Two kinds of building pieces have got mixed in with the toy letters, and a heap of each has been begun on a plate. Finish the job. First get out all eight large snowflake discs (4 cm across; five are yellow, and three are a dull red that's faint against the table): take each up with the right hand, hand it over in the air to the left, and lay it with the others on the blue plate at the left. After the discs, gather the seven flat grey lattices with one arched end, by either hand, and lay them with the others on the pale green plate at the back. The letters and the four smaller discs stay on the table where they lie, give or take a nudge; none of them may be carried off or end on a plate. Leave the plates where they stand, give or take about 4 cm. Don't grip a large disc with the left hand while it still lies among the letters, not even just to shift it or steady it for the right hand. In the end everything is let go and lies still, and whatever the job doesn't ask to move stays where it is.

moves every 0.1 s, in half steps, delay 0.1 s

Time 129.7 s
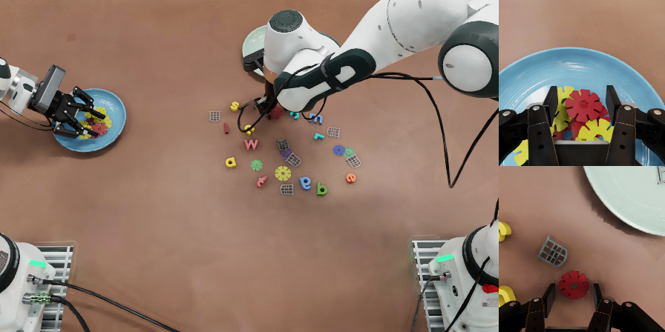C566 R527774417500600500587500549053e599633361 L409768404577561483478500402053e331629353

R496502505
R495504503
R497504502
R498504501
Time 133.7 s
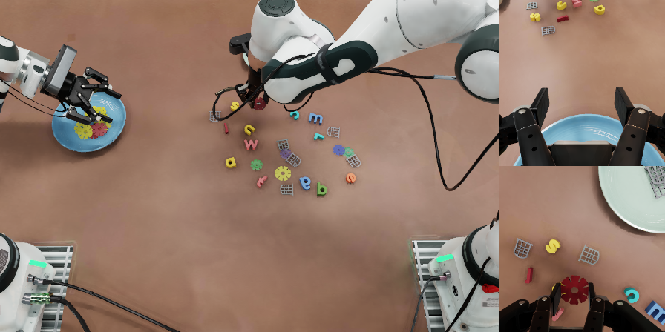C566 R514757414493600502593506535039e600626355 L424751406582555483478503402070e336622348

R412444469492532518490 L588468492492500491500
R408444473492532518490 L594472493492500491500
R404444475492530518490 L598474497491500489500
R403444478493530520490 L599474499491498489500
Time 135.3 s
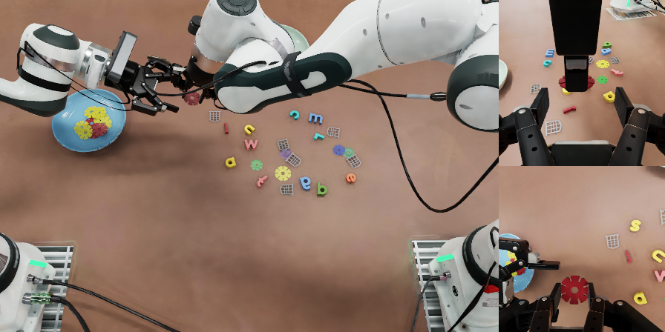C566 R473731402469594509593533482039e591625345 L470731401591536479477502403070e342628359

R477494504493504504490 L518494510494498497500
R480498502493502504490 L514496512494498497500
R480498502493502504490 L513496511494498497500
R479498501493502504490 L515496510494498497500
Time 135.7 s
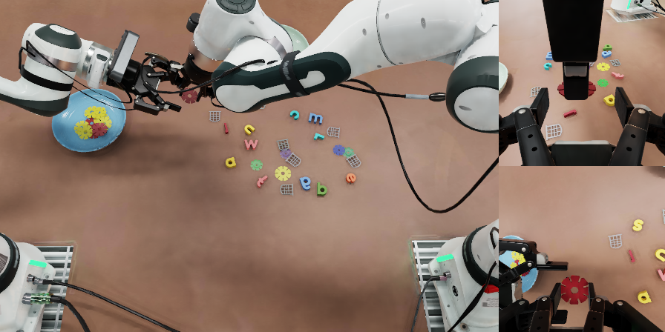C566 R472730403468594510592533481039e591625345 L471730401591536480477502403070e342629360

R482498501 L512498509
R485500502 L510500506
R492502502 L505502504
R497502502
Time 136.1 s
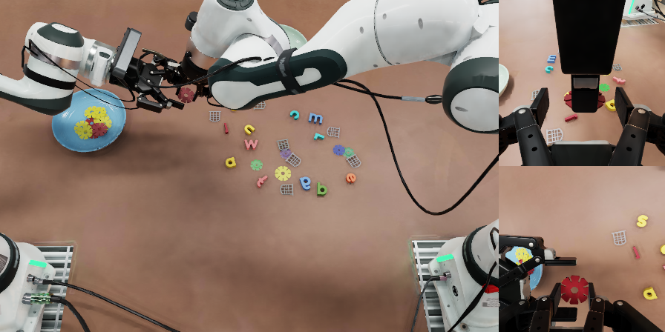C566 R470729403466594508591535478039e590626345 L473729402592534479478500402070e342630361

L497502499
L496502498
R503498498 L496502498
R503498498 L496502498
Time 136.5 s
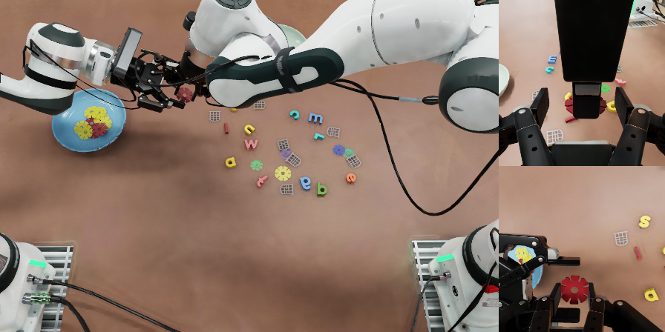C566 R469730403466594507592534479039e590626346 L473729403592533480479499402070e342631361

R503498498 L496502498
R503498498 L496502498
R503498498 L496502498
R503498498 L496502498
R503498498 L496502498
R503498498 L496502498
R503498498 L496500498
R503498498 L496500498
R503498498 L496500498
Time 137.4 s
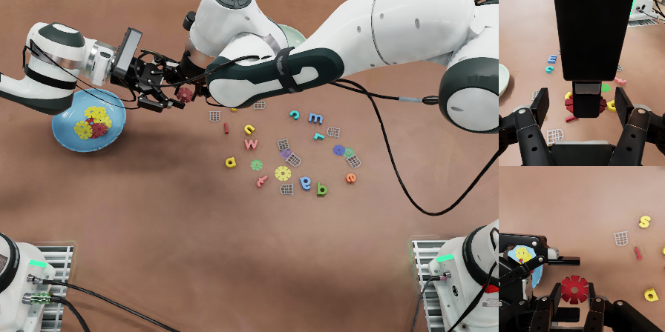C566 R469730403466594507592534479039e590626346 L473730403592533479478500402070e342631361

R503498498
R503498498
R503498498 L496500498501500502460
R503498498 L496500498501500502460
R503498498 L496500498501500502460
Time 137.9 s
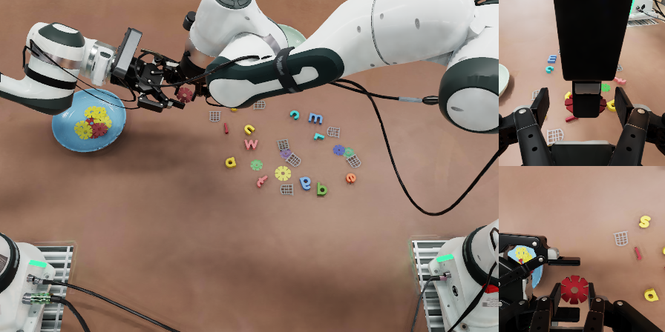C566 R469730403466594507592534479039e590626346 L473730403592533479478500402061e342631361

R503498498 L498500497501500502460
R500496496 L498498501501498502462
R500496496 L498498501501498502462
R500496496 L498498501501498502462
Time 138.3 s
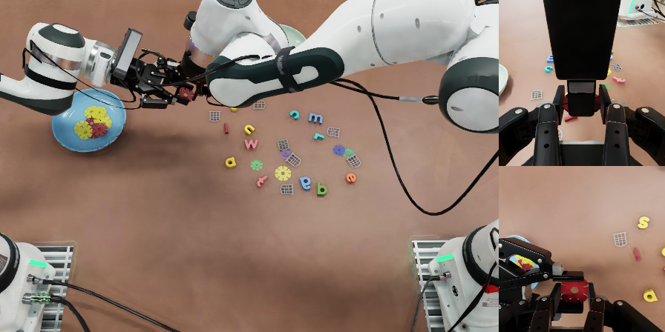C566 R470730404467594507592534479039e590626346 L473730402592534479478500402038e342631361

R500498496
R500500496
L497502502
L498502504
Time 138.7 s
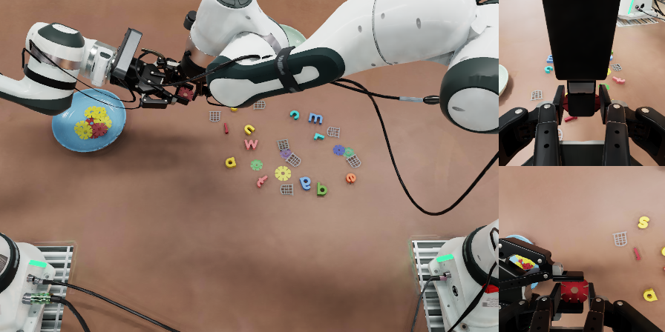C566 R470730403467594507592534479039e590626346 L473729402592534479478500402038e342630361

R501500497500500500516 L498502504
R499500498500500500516 L498502504
R500500500500500500516 L499502505
R500500500500500500511 L500500504
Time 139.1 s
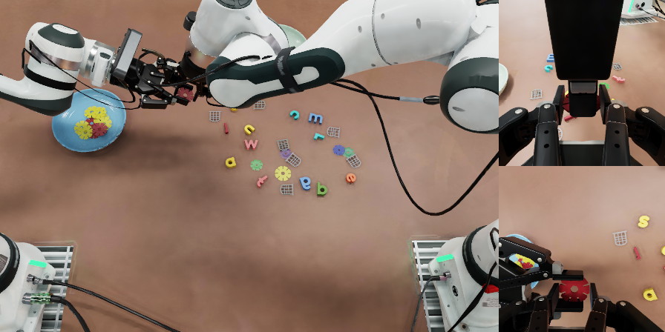C566 R469730403467594507592534480049e590626346 L473730402591535480479500402038e342630361

R502502508 L503496498
R503502510 L505496497
R502502508 L505496497
R502502508 L505496497
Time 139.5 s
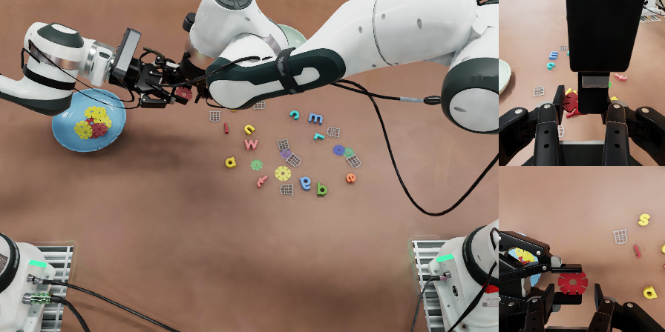C566 R469729402466594507592534480055e590626345 L472730403592536481480500402038e342630361

R502502508 L504496495
R501502506 L505496497
R500502504 L503498498
R514500496 L491508501
R529500490501498497500 L478520506
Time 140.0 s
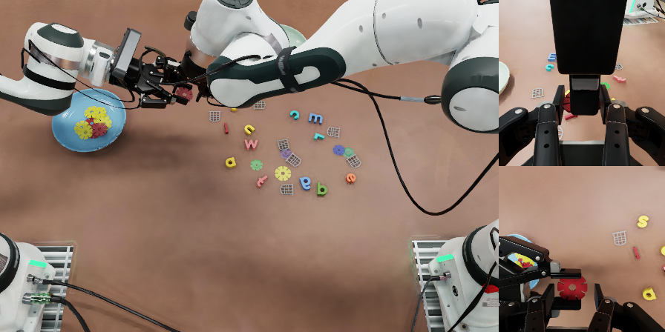C566 R470730403467594507592534479055e590626345 L473730402592535480479500402038e342630361

R552502478500496496500 L455532510501502502490
R571502467501494495500 L438540513503502505490
R582506458500492493500 L425540514504504507490
R585508452500490493500 L418538514508504509490
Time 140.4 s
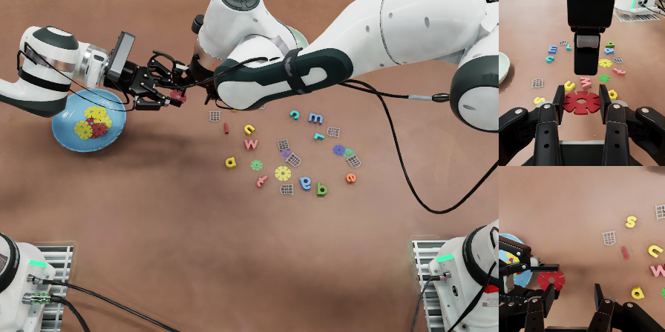C566 R475731402469595507593532480055e592624345 L468733403592535481480498402038e341630361

R585512447499490491500 L414534512507504512490
R583516448499488491500 L412534508507506512490
R579518449499488491500 L412534501507506512490
R575520451499488491500 L410536497506508515490
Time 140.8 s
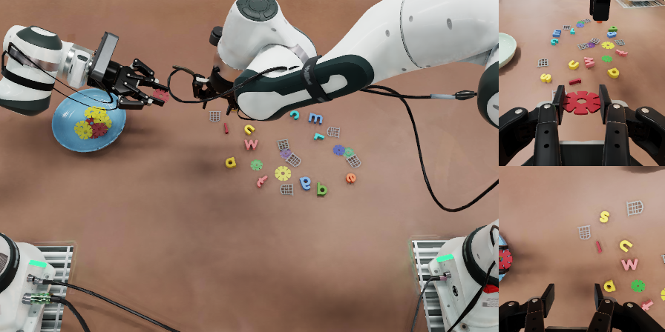C566 R489734395476597505596525484055e598617340 L455739408590539482481499402038e339629358

R574522452500488493500 L412536496506506515490
R572522453500488493500 L411538495505508516490
R572524453500488493500 L412538492504506514490
R570524454500490493500 L412538492504506514490
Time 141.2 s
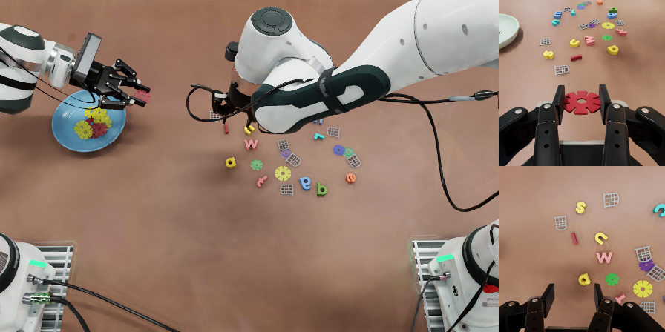C566 R501739388482598503598518489055e602614337 L442744410588545483481500402038e338626355

R569526455500490493500 L412540492504506514490
R568528458502488492500 L414540493504508514490
R566530459502488492500 L416544492504508514490
R565532461502488492500 L418544495504508514490
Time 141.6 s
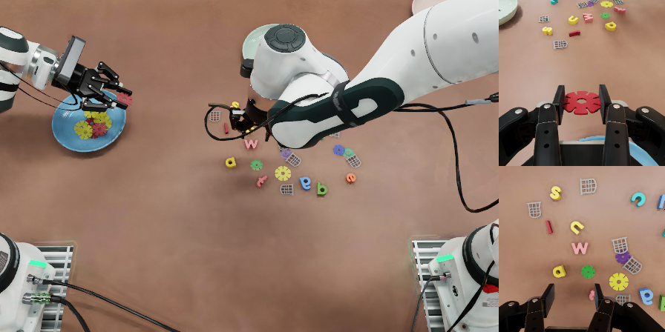C566 R512745381488599500599512492055e605611334 L430749411585550484481500402038e337625352

R564534462504486491500 L420548499504506514490
R560536467504486491500 L426550500503506512490
R542524480506488494500 L448540498502506508490
R534522487507488496500 L460542496502508508490
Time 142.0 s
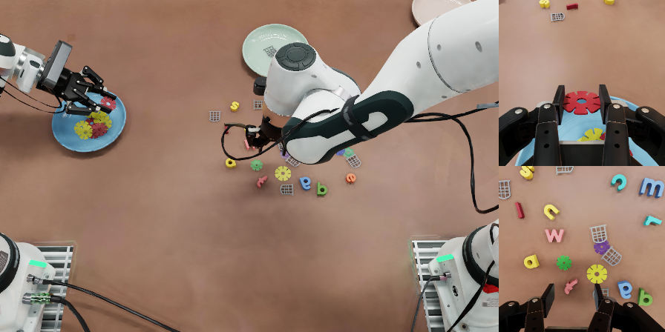C566 R521751375494600498600506496055e606610332 L419754412582555484482500402038e336625352

R525522492507488496500 L470544497503508505490
R524522493507490496500 L475548496503508505490
R519518496505490497500 L482548497503508505490
R510518501506492499500 L491548496503508505490
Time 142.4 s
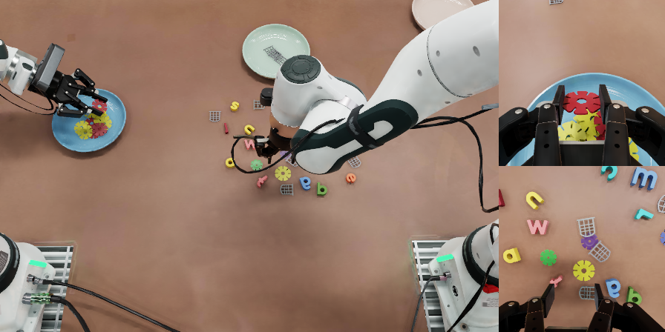C566 R528756371498600498600502500055e606610332 L412758412580559485482499402038e335625352

R503518505506492499500 L501548497502508503490
R498518508506492499500 L504550500504508502490
R495520508504494500500 L507550500504508502490
R491524505504494500500 L507552500503506501490
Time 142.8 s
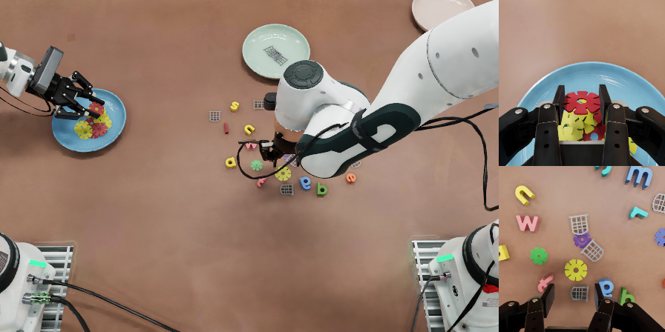C566 R530758370499600498600501502055e606610332 L410760412578560484481499402038e336626352

R489528504504494500500 L507552500503506501490
R489528504504494500500 L507550500503506501490
R484524505 L509546499503506501490
R482518506 L511540498503506498490
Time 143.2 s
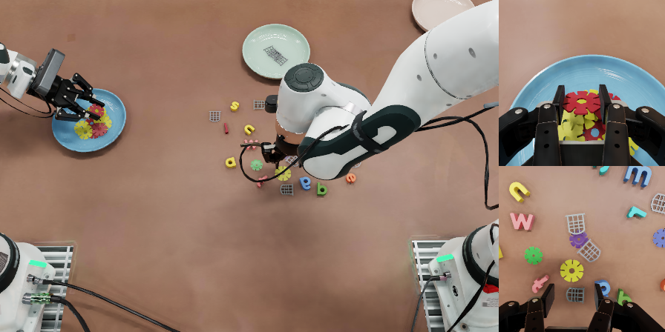C566 R532760370501600498600499503055e606610333 L409763412577562484481498402038e336627353

R481514507 L512536497503506498490
R479512508 L511534498503508498490
R479512508 L511534498503506498490
R482510506 L511532498502506499490
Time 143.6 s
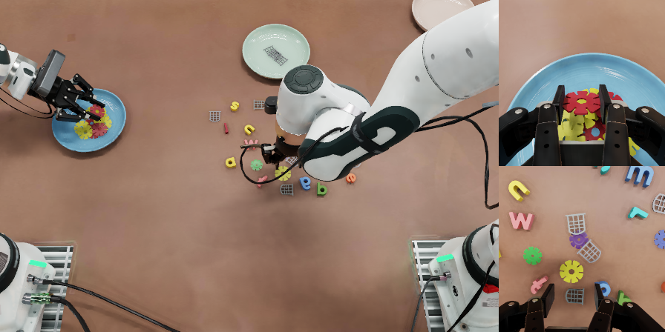C566 R532761370501600499600499504055e605611333 L409764412577562484481499402038e335627354

R484508505 L513530499
R489504504 L514524496
R491502505 L512514497
R496500505 L508506498
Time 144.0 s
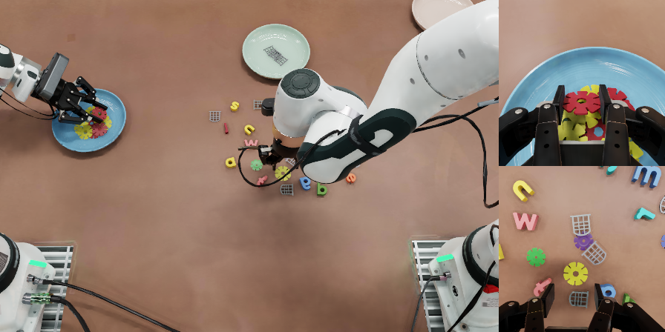C566 R530762370500600500600500505055e604612334 L409767412576562483479500402038e334630356

hold
L497494499
R503498498 L495494499
R503498498 L495494496
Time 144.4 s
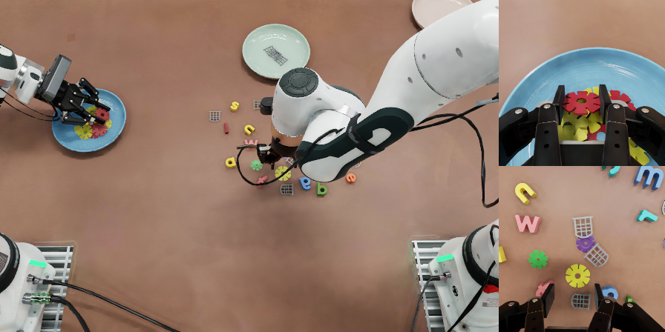C566 R529763371500600500600500505055e603612335 L411769412577561483479500402038e332633357

R503498498 L495494496
R503498498 L495494496
R503498498 L495494496
R503498498 L497494495
R503498498 L497494495
R503498498 L497494495
R503498498 L499496494
R503498498 L499496491
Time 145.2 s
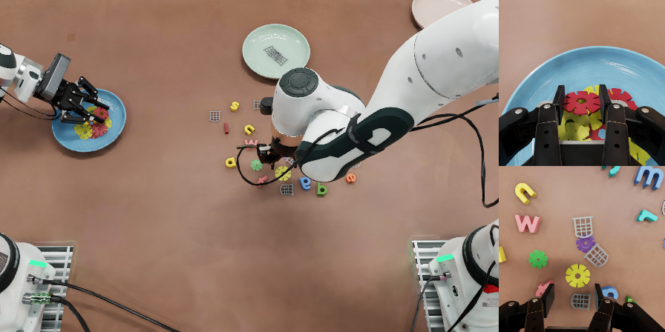C566 R529763371500600500600500505055e603612335 L410768413577562483479500402038e333632357

R503498498 L502498492
R503498498 L503498494
R503498498 L501500497
R503498498
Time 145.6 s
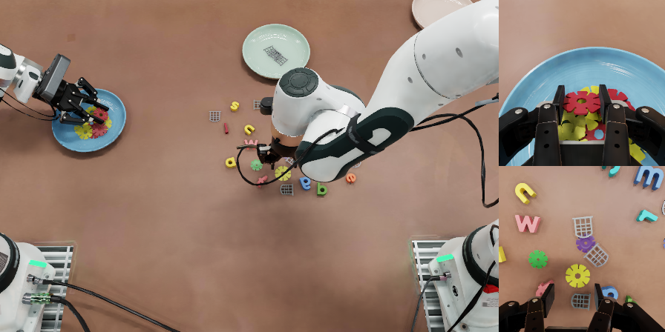C566 R529763371500600500600500505055e603612335 L410768412577562483478500402038e333631357

R503498498
R503496498
R502496499
R502496499
R502496499
R502516499 L501500502500500500515
R502532499 L501500502500500500515
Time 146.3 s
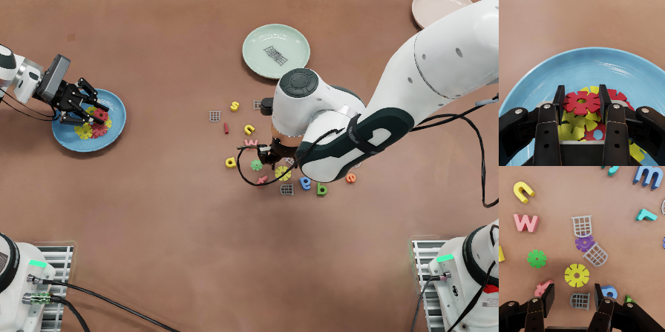C566 R530763370500600500600500505055e603612335 L410768411577562483478500402038e333631357

R500544500 L501500502500500500515
R497544502 L501500502500500500511
R490548503
R487550505
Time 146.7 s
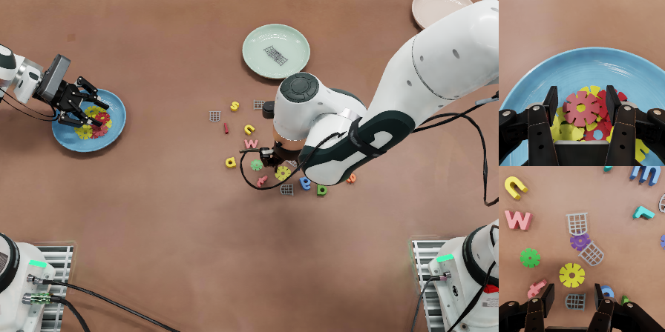C566 R531765370502600501600498505055e603613335 L410768411577562483478500402053e333631357

R485548506
R485546506
R483544507
R483542510
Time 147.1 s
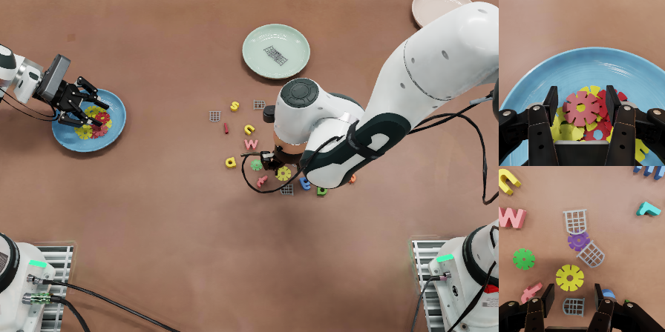C566 R532769369502600500600498505055e600615337 L410768411577562483478500402053e333631357

R483536510
R481530511
R481526511
R479522512
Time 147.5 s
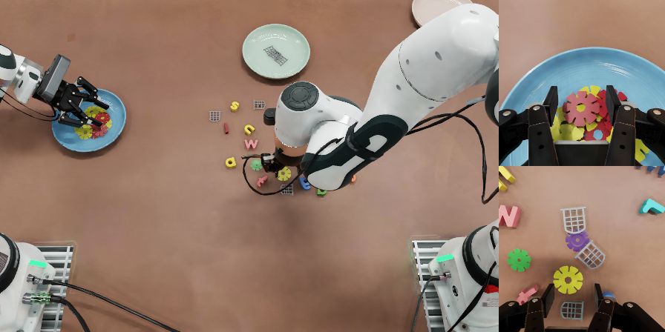C566 R532771369502600500600498505055e599616338 L410768411577562483478500402053e333631357

R479522512
R481524511
R483528510
R489524504
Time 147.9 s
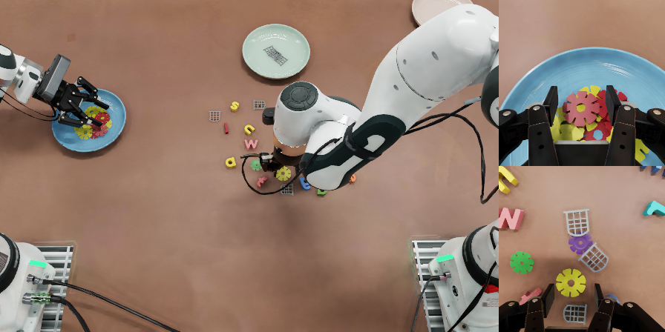C566 R531772370501600501600499505055e599616339 L410768411577562483478500402053e333631357

R490516503
R493508504
R493504504
R495502503
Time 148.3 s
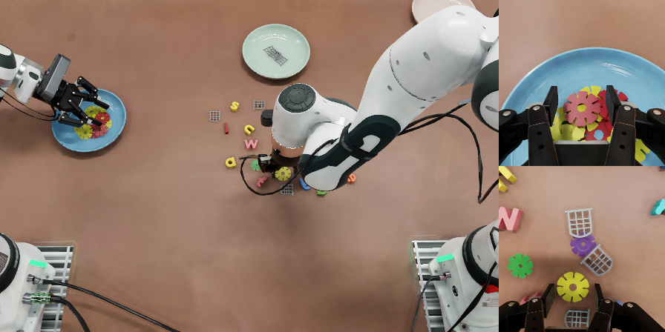C566 R530775370501600500600499505055e597618341 L410768412577562483478500402053e333631357

R497502502
R497504502
R498504501
R498504501
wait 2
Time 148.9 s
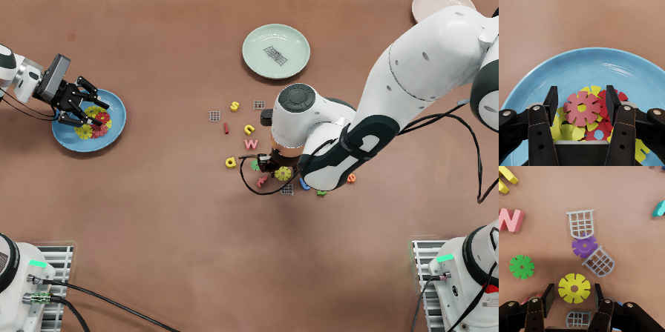C566 R530775370500600500600500505055e597618341 L410768412577562483478500402053e333631357

hold
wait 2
R500500500500500500494
R500502500500500500494
R500502500500500500494
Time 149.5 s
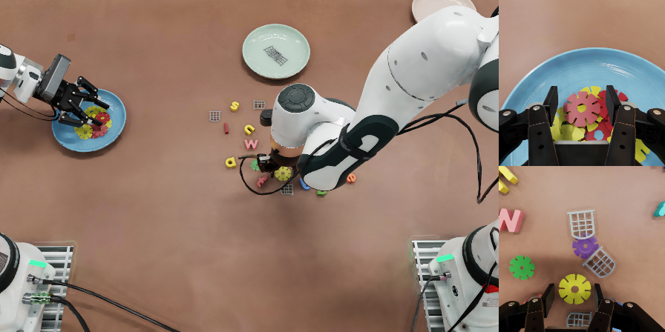C566 R530775370500600500600500505052e596619341 L410768412577562483478500402053e333631357

hold
R502502499500500500460
R502502499500500500460
R502502499500500500460
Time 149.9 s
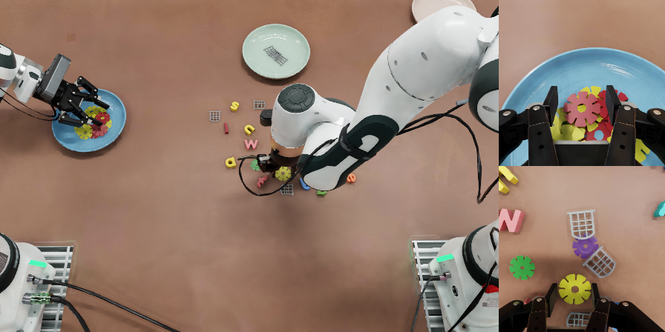C566 R530775371500600500600500505044e596619341 L410768412577562483478500402053e333631357

R503504498500500500460
R502504499500500500460
R502504499500500500460
R502504499
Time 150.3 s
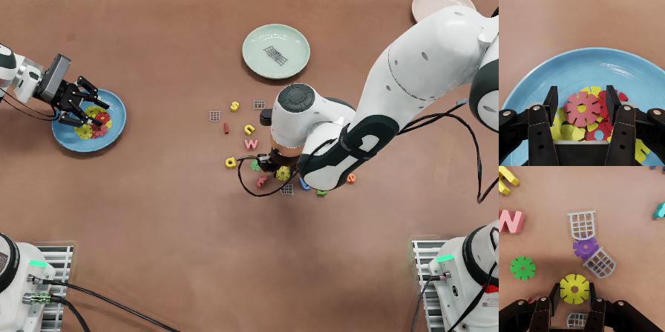C566 R530775371500600501600500505040e597618341 L410768412577562483478500402053e333631356

R502504499
R502504499
R502504499
R502486499 L500484500
R500470500 L500468500
R488444507498502501490 L509444499501500497500
R478420513499502503490 L514422496
R466406520499506505490 L528416493500498496517
R459400524498508508490 L540416485499496494517
